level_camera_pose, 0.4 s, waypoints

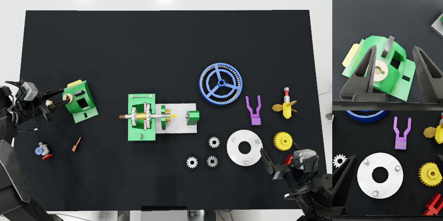R 333 660 -24, -12 61 78, 99 0 15, 93. L -354 731 150, 72 47 51, 65 -21 -73, 42. Camera 853, 0 99 14, 100 0 0
R583665244488561578599500515093 L411683287572547551565479427042

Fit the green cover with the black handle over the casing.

R583665244488561578599500515094 L408689290578549538548492412043
